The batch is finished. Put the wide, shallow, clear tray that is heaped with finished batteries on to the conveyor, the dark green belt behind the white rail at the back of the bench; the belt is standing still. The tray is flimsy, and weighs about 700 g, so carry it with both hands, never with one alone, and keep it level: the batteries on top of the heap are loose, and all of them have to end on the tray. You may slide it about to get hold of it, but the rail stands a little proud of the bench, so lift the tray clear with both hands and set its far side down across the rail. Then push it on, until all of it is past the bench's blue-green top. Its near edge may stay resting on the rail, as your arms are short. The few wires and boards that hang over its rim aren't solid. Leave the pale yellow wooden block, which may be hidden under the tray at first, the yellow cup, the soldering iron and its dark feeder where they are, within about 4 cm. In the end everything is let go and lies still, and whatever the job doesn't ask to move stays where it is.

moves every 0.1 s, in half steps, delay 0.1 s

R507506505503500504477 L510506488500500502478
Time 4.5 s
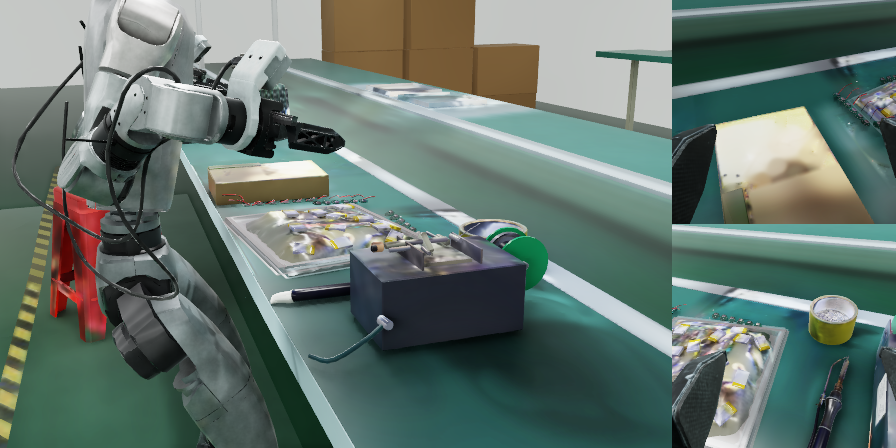C517 R496536464575526561562504422083e430544460 L456539596596525490491496401082e399548563

R514512510505502505477 L520512476499500504478
R526528522510504512487 L536526453498498509487
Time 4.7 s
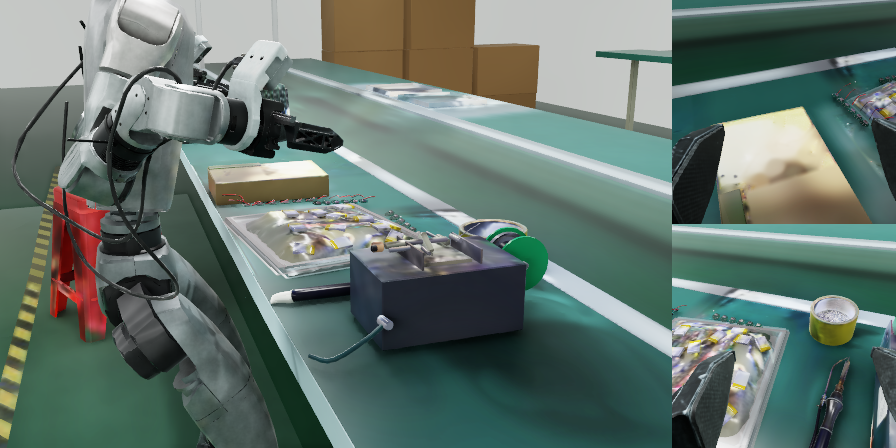C517 R497537465575525561562506422061e430545461 L458540594596524489490495401062e399549561

R536540530513504518500e508502499 L546536439496496513500e492504459
R542550539515504524500e516502497 L548546428495494517500e489500451
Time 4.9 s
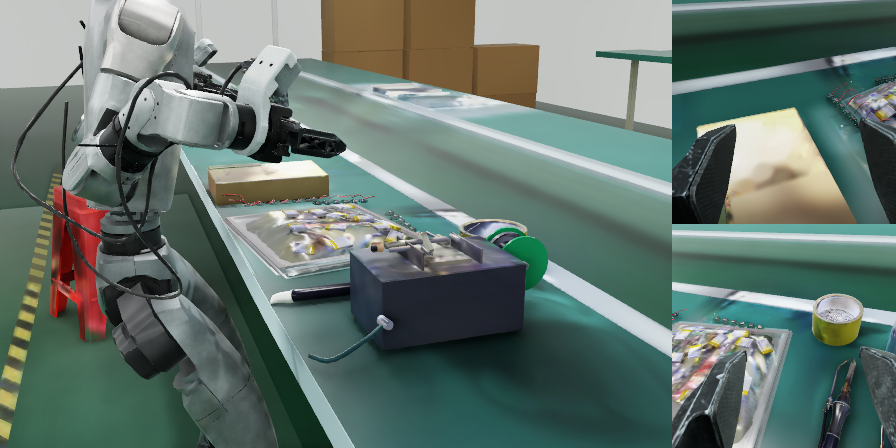C517 R500540467575527560560511421060e431545461 L461543590596527491493493401061e399549558

R541552547515502528500 L545550425493494520500
R538552550514502530500 L539552426489492518500
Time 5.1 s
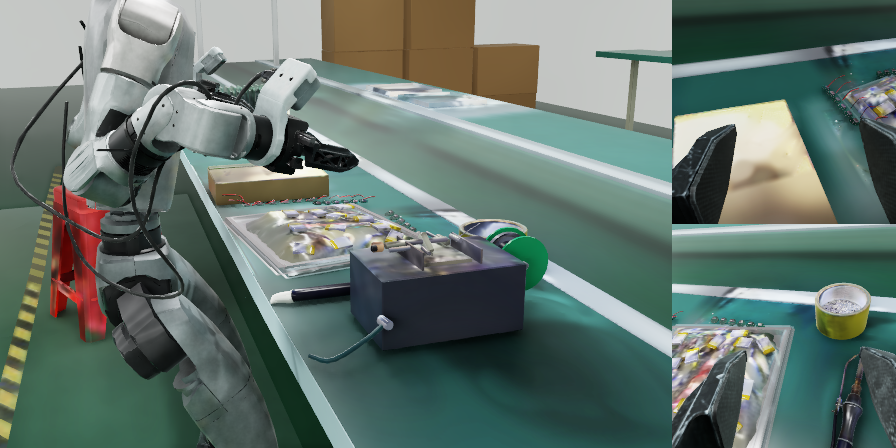C517 R504544471574529561558520421060e433546461 L465547584594533493496491400061e396548555

R533554547508502531500 L534552429485490519500
R528558544504502534500 L536542422483492515500e434420561
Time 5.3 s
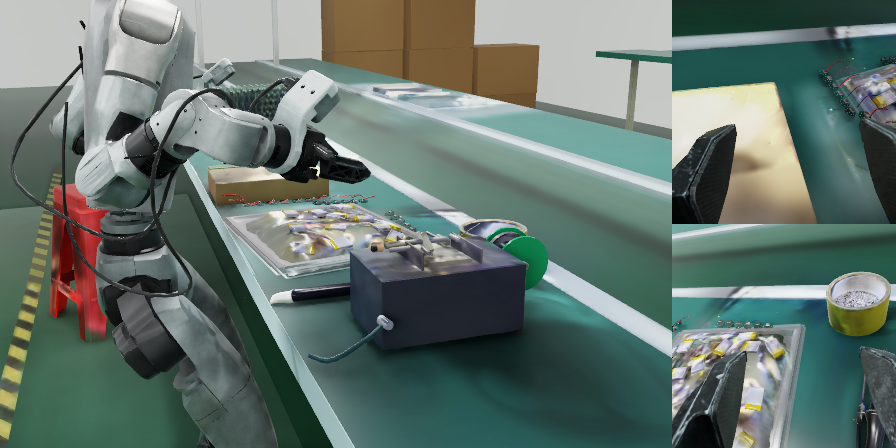C517 R507548475571533562556528422060e436547461 L466554580590542496502488401061e390542556

R526558544502502534500 L538538422478488512500
R522560543498502535500 L536542422472484515500
